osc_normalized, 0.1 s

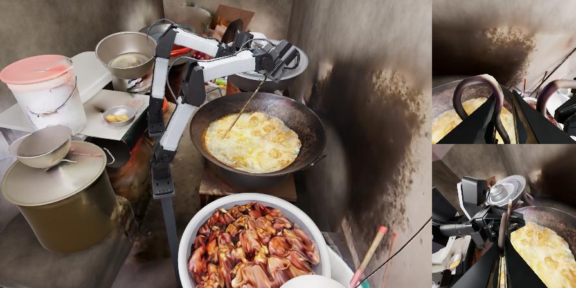R 486 4 460, 31 87 -38, 76 -46 -46, 7. L 535 45 425, 80 -54 -25, -44 -82 37, 24. Camera 33 -1008 948, 17 76 -63, 98 -22 0

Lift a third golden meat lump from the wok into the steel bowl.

[0.000, 0.003, -0.001, 0.000, 0.000, 0.000, 1.00, -0.001, -0.006, 0.000, 0.000, 0.000, 0.000, 0.53]
